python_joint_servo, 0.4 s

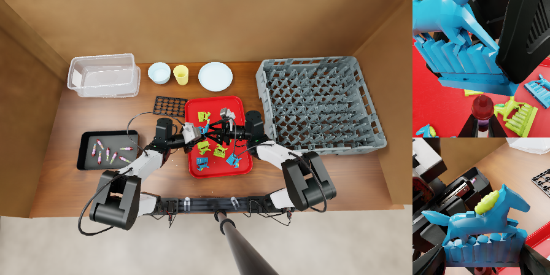R joints 19 94 36 37 -59 12, 296 11 161, 15 97 -19, 82 -23 -52, 54. L joints -13 85 30 16 54 33, 280 38 122, 25 -90 -36, -96 -28 2, 10. Camera 29 30 895, 31 -1 -95, -2 -100 0
right.servo_j([0.324, 1.648, 0.621, 0.653, -1.038, 0.210])
right.gripper.move(0.054)
left.servo_j([-0.223, 1.490, 0.528, 0.283, 0.935, 0.573])
left.gripper.move(0.010)

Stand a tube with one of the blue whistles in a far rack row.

right.servo_j([0.324, 1.648, 0.621, 0.654, -1.039, 0.206])
right.gripper.move(0.040)
left.servo_j([-0.225, 1.506, 0.577, 0.248, 0.941, 0.581])
left.gripper.move(0.003)
